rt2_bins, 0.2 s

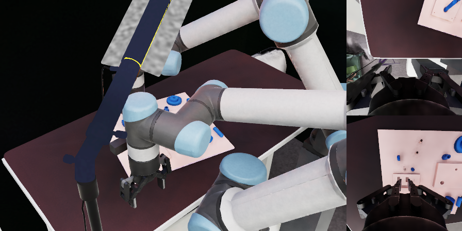R 496 227 82, 0 0 -100, -24 -97 0, 20. L 149 442 151, -1 -1 -100, 0 -100 1, 85. Camera -401 825 925, 60 -52 -61, -66 -76 -1

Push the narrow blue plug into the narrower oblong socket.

0 149 130 123 128 128 130 194 128 128 128 128 128 128 0
